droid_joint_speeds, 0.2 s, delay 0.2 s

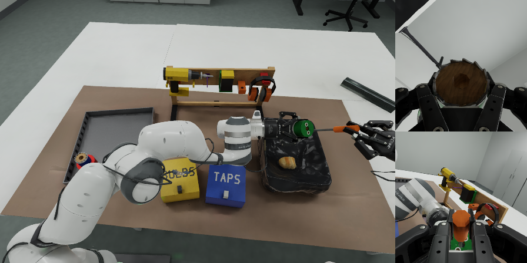R joints -22 -32 -16 -150 79 97 -136, 432 -418 364, 57 82 -7, 80 -53 29, 21. L joints -35 57 -29 -62 -106 137 -6, 532 -366 219, 2 -99 12, 80 8 59, 66. Camera 17 7 866, 58 7 -81, 10 -100 -1

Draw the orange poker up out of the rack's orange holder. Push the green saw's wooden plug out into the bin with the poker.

[0.00, 0.01, 0.00, 0.01, 0.00, 0.00, 0.00, 1.00, 0.00, 0.00, 0.00, 0.00, 0.00, 0.00, 0.00, 0.71]
